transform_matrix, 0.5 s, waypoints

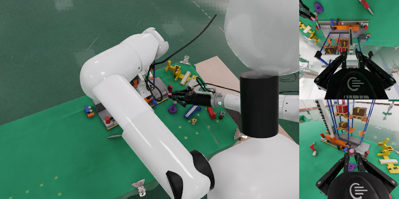R 523 -73 126, 73 52 -45, 59 -81 2, 17. L 563 135 299, 45 6 -89, -13 99 0, 32. Camera -133 351 1196, 52 -24 -82, -42 -91 0
right matrix: 0.355 0.589 0.726 0.523 0.283 -0.808 0.517 -0.073 0.891 0.022 -0.453 0.126; gripper: 0.017
left matrix: -0.884 -0.133 0.449 0.563 -0.117 0.991 0.062 0.135 -0.453 0.003 -0.892 0.299; gripper: 0.032

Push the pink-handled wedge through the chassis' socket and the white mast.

right matrix: 0.304 0.738 0.602 0.485 0.347 -0.674 0.652 0.083 0.887 0.011 -0.461 0.114; gripper: 0.000
left matrix: -0.884 -0.133 0.448 0.563 -0.118 0.991 0.063 0.135 -0.453 0.002 -0.892 0.299; gripper: 0.033
